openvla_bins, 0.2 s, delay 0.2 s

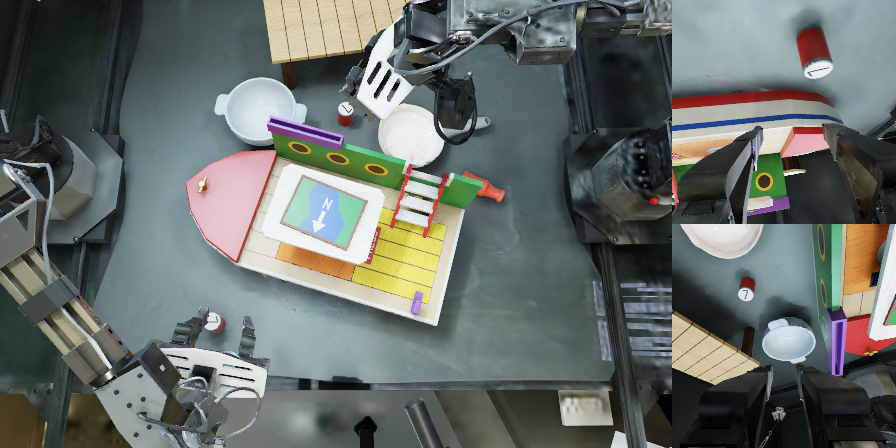R 24 -186 687, -44 7 90, -48 82 -30, 18. L -155 135 719, 1 -35 94, -98 -17 -6, 47. Camera 825, 1 -30 -95

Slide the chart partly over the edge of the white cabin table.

126 144 125 126 144 119 66 131 125 126 136 127 143 193
